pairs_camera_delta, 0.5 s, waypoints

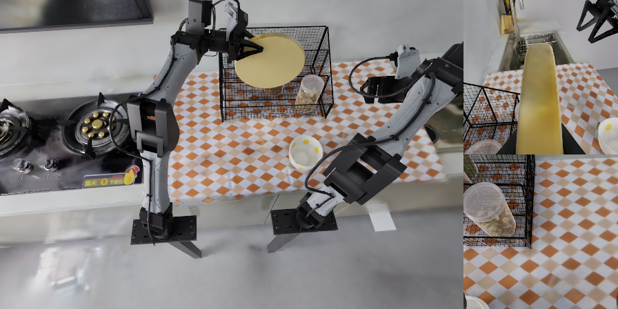R 421 -187 699, -5 -29 96, 100 -6 4, 97. L 77 -316 717, 99 6 12, 0 92 -40, 20. Camera 840, -1 -46 -89

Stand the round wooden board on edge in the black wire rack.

R: position x=+0 y=+0 z=+0 rotation rx=+0.1 ry=-0.1 rz=+0.0 grip=+1 | L: position x=-2 y=-4 z=+123 rotation rx=-9.7 ry=-3.2 rz=-0.6 grip=-14
